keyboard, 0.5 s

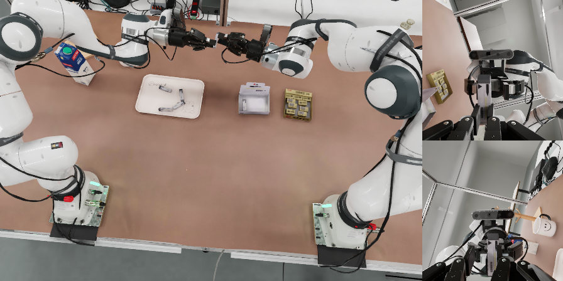R 54 772 778, -93 -5 36, 5 96 27, 34. L 20 787 767, 97 1 -22, -5 -97 -25, 13. Camera 1085, 2 91 41, 100 -2 0

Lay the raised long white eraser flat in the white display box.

R> f1 L> x13
